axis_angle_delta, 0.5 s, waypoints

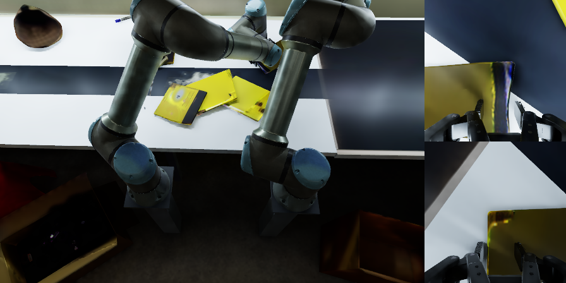R 749 -343 17, -13 18 -97, -56 79 23, 48. L 628 -166 18, 12 -19 -98, -54 81 -22, 48. Camera -338 1 970, 49 3 -87, 4 -100 -2

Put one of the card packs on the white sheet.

right position: -0.1 0.2 0.2; rotation: 0.43 -0.58 0.69 0.1; gripper: 4.8
left position: 0.2 -0.3 0.0; gripper: 4.9
